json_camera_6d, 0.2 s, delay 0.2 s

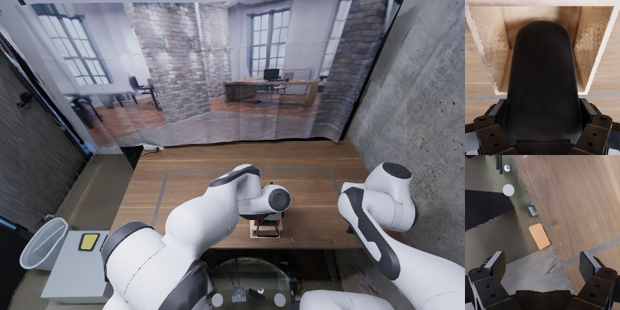R 455 257 825, 3 66 75, 43 -69 59, 73. L 156 177 973, 4 13 99, -100 1 4, 67. Camera 1089, -3 -66 -75
{"right": {"position": [0.455, 0.257, 0.825], "rotation": [-0.902, -0.306, 0.305, 0.431, -0.686, 0.587], "gripper": 0.073}, "left": {"position": [0.156, 0.177, 0.973], "rotation": [0.002, 0.992, -0.126, -0.999, 0.007, 0.040], "gripper": 0.067}}

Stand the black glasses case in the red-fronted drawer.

{"right": {"position": [0.455, 0.257, 0.825], "rotation": [-0.902, -0.305, 0.305, 0.430, -0.686, 0.587], "gripper": 0.073}, "left": {"position": [0.158, 0.174, 0.973], "rotation": [0.002, 0.992, -0.124, -0.999, 0.007, 0.041], "gripper": 0.027}}
